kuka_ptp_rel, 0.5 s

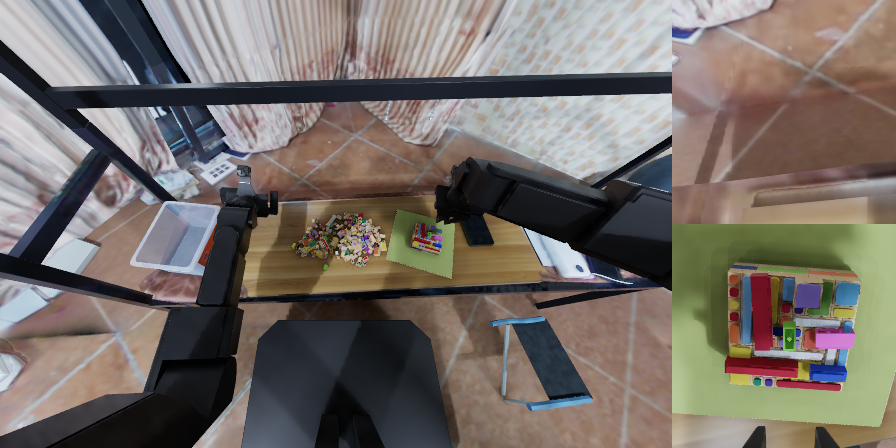R joints -47 43 72 -98 -79 -65 68, 512 -256 135, -1 1 -100, -24 -97 -1, 18. L joints 7 -8 0 86 0 -1 -34, 616 265 118, 86 8 -51, 1 -99 -14, 99. Torso joints 160. Base. Camera 220 24 622, 50 0 -87, 0 -100 -1

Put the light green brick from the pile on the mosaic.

R: PTP_REL {A1 -0.21, A2 0.36, A3 0.40, A4 -0.56, A5 0.10, A6 0.00, A7 0.00}
R: GRIP(18.6)
